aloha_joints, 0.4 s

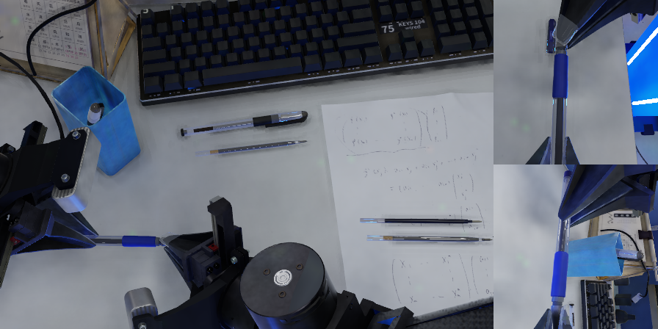R joints 57 110 46 46 11 -69, 286 103 93, 63 70 -34, 46 2 89, 7. L joints -3 104 72 -64 38 90, 297 191 95, -12 -64 -76, -99 4 12, 9. Camera -5 0 715, 52 5 -85, 1 -100 -6
[-0.051, 1.809, 1.255, -1.120, 0.664, 1.576, 0.10, 1.001, 1.921, 0.801, 0.804, 0.190, -1.210, 0.08]

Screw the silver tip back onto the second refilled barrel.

[-0.050, 1.594, 1.007, -0.822, 0.682, 1.588, 0.00, 0.955, 1.838, 0.904, 0.472, 0.035, -1.004, 0.00]
